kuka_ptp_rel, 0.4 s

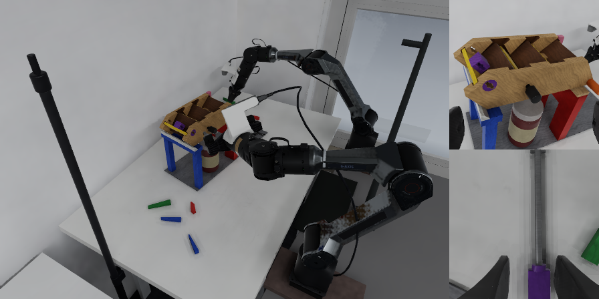R joints -4 135 -118 12 58 -25, 553 -304 72, 36 12 -93, 27 -96 -2, 30. L joints 14 60 -43 -81 51 81, 308 203 299, 77 -57 -28, -54 -82 18, 88. Camera -27 787 775, 38 -68 -63, -87 -49 0

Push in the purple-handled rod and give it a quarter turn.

R: PTP_REL {A1 0.00, A2 -0.12, A3 0.36, A4 -0.03, A5 -0.22, A6 -0.02}
R: GRIP(29.0)
L: PTP_REL {A1 -0.09, A2 -0.01, A3 -0.03, A4 0.05, A5 -0.05, A6 -0.17}
L: GRIP(88.0)
